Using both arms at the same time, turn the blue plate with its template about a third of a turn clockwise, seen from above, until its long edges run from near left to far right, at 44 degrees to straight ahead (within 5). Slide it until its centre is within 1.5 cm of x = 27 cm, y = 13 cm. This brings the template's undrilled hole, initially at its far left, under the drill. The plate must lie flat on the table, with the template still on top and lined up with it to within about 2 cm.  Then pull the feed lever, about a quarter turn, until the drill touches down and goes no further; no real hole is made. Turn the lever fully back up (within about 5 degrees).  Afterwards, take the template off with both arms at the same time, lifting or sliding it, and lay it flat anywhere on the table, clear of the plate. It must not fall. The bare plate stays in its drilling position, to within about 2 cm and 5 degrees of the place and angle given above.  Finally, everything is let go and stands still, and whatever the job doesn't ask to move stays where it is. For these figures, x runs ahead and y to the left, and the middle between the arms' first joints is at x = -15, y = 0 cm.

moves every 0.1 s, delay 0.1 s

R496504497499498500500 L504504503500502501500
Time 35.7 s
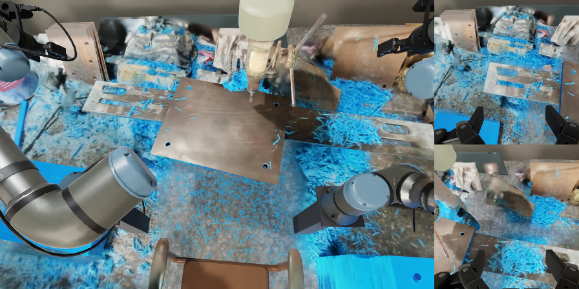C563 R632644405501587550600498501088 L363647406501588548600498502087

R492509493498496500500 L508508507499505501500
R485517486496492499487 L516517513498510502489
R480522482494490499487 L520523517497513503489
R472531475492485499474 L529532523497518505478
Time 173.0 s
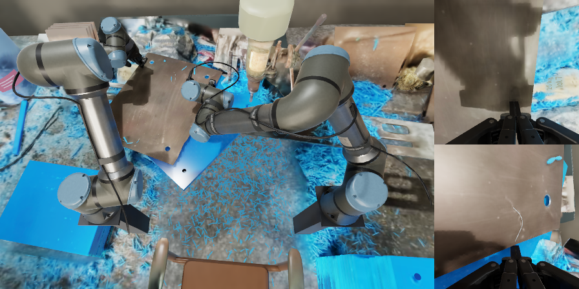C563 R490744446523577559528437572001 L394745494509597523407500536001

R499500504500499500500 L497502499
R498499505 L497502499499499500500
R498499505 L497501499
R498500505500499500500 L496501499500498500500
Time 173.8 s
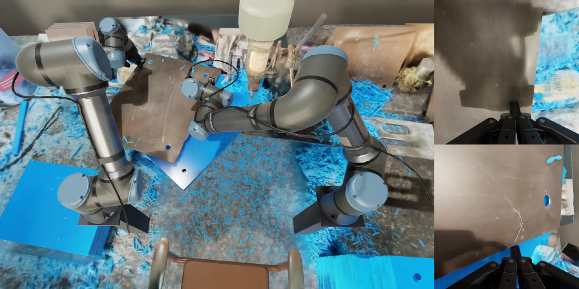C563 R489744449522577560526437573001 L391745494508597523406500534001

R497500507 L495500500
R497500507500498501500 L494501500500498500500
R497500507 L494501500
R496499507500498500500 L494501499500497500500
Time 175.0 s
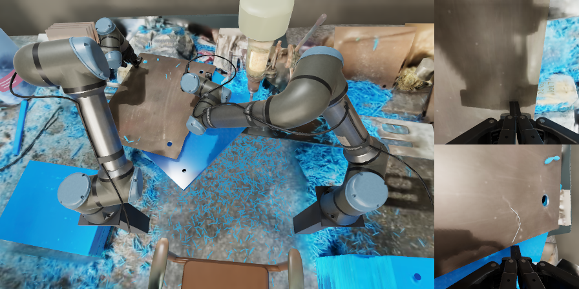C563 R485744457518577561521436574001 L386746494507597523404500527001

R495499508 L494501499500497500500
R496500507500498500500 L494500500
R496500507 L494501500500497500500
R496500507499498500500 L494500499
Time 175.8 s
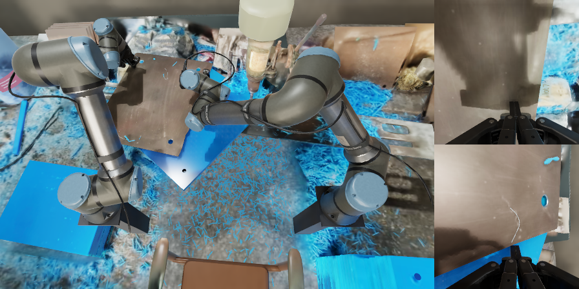C563 R482744462515577562517437575001 L382746494505597524403500522001

R497500505 L496500500500498500500
R497500505499499500500 L496500499
R498500504 L496500499
R498500504500498500500 L496501499
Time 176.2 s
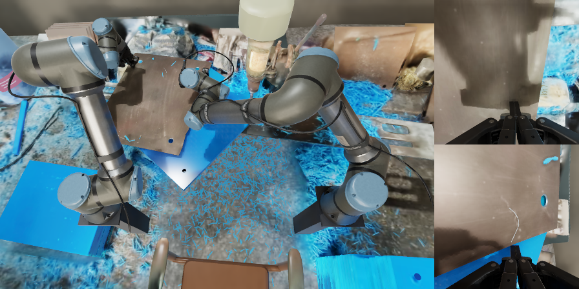C563 R481744463514578562517437576001 L381746495505597524402500521001

R498500504 L496500499500499500500
R498500504 L497500499
R498501503 L497500499
R498500503 L497500499500499500500
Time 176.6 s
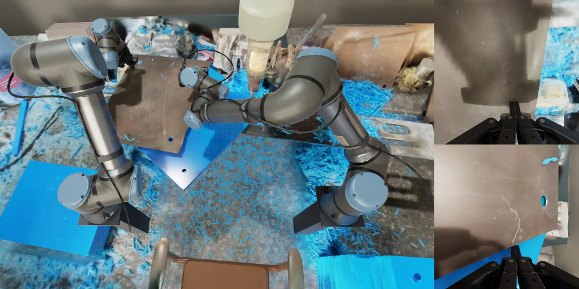C563 R480744465513577562516437576001 L380746494505597524402500520001

R498500502500499500500 L497500499
R499500502 L497500499
R499500503 L497500499499499500500
R499501503499499500500 L498500499
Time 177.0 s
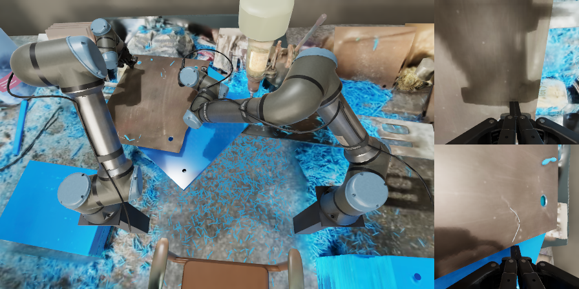C563 R480744465513577562515436576001 L379746494505597524402500519001

R499500503 L498500499
R499500502 L498500500500499500500
R499500502 L497500500
R498500503500499500500 L497500500
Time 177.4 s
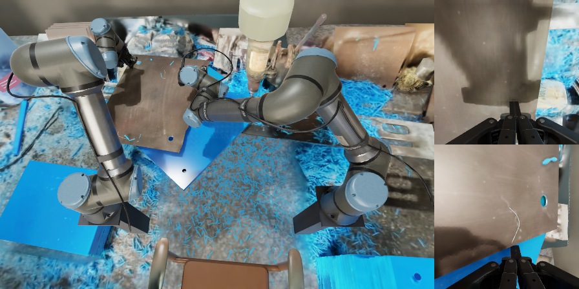C563 R479744466512578562514437576001 L379746494505597524402500518001

R498500503 L497501499
R498500503 L497501499500499500500
L498501499
hold
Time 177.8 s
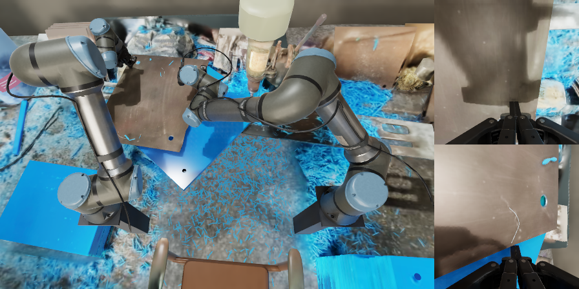C563 R478744467512578562514437576001 L378746494504597524402500518001

hold
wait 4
R501500500499500501500 L500494498
R501500500498500501500 L500487495
R501500499497500501500 L500475489
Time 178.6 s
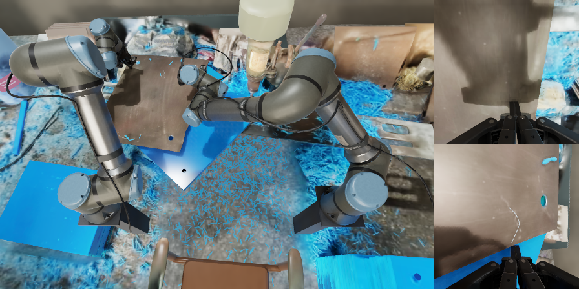C563 R479745467511578561514438577001 L378745493504597524402500517001

R500499499496500500500 L500468485
R500497500496500501500 L504467469501507502500
R500497500496500501500 L508471456502512504500
R501498500497500501500 L512478441503519506500
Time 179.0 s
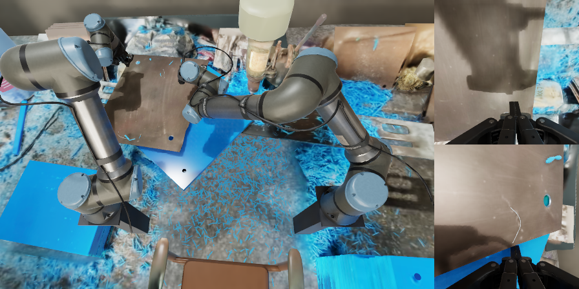C563 R479745467511581557514442580001 L379734483504597524403498524001

R500497500497500501500 L513482437504520507500
R500497500496501501500 L514486432504523507500
R500497499496501501500 L514486432504522507500
R500497499496501501500 L517487433503523507500
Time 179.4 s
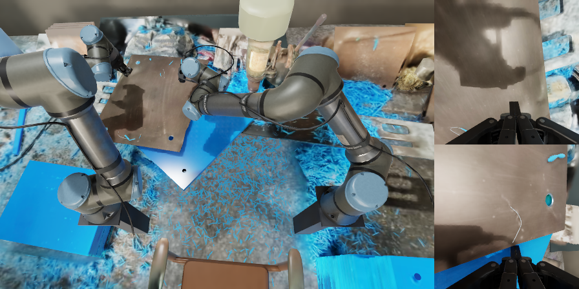C563 R479745467510584554515445582001 L384730462502596527412489546001

R500498499497500501500 L520488434503523507500
R500497500496500501500 L526490436503523507500
R500498500496500501500 L530491437504522507500
R501497500496500501500 L536493440504522507500
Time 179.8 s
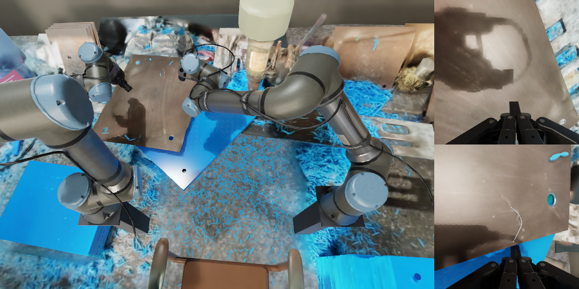C563 R479745467510587549516450585001 L393726435502595530432479571001

R501498500497500501500 L538495442504522507500
L543497445503522506500
R499497500 L546498446503521506500
R500498500 L550499449503520506500
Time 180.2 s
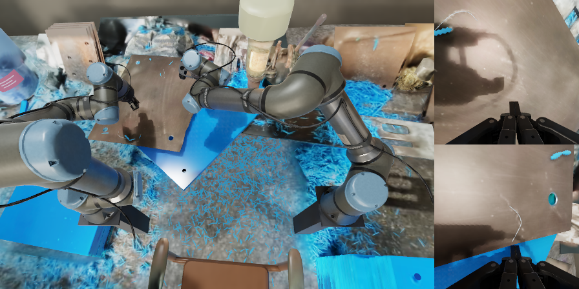C563 R479745467509588546516453587001 L409724414503594533456471585001

R500498500 L552500451503519506500
L554501454503519506500
L555502456503519506500
L556503457503518506500
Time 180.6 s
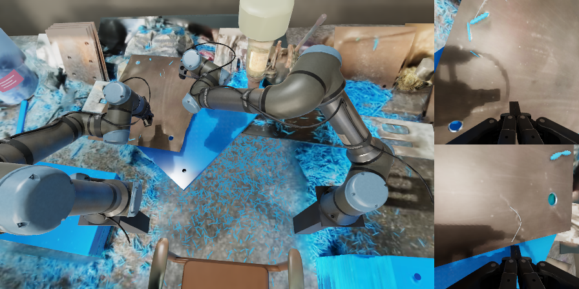C563 R479745467509588546516453587001 L428725397504593536480466592001

L557503457503518505500
L557504456502518505500
L556504456502518505500
L552509463502516505500
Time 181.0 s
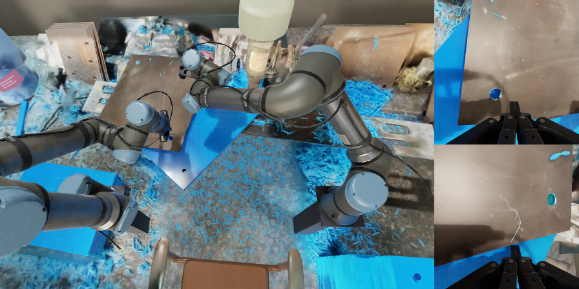C563 R479744467509588546517453587001 L449727381506593537504463593001

L547515469503514504500
L532526483502508503500
L520532493501504501500
L508531501
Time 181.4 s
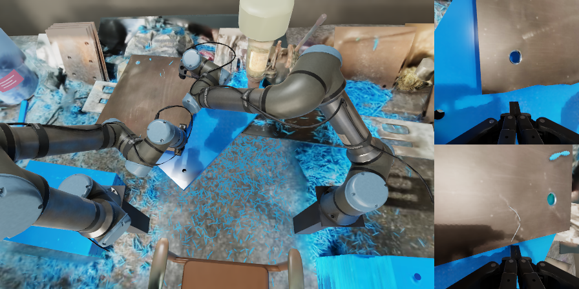C563 R479744467509588546517453587001 L462735374507592539517461590001

L504527500
L502521500
L501518499
L501510499
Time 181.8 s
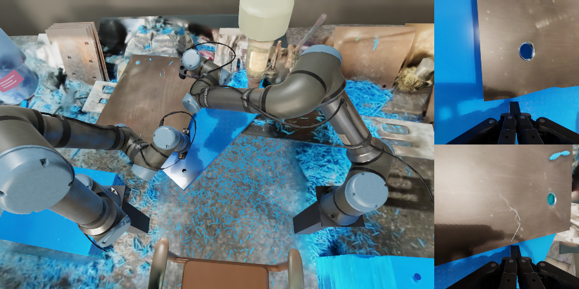C563 R479744467509588546517453587001 L463743374507592539517461590001

L500504499
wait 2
L498500500
L496500501
L495499501
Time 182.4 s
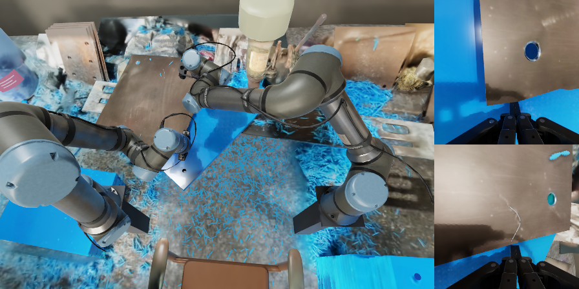C563 R479744467509588546517453587001 L462745374507592538517461590001

L495499501
L496499501
L496500501
L497499501
